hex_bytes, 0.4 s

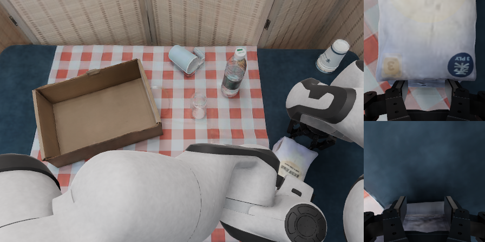R 365 800 278, -11 98 -17, 84 0 -54, 47. L 233 785 77, 11 98 17, 85 0 -53, 47. Camera 852, -1 91 41, 100 1 0

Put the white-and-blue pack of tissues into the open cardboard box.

77F80171180080880074987580471A800800800735
